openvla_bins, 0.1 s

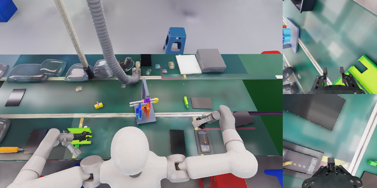R 435 248 1184, -31 47 82, -39 -85 34, 0. L -394 317 1124, 60 17 78, -59 75 30, 31. Camera 1244, 2 -55 -84

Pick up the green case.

140 134 134 121 141 126 0 115 135 128 109 115 112 117
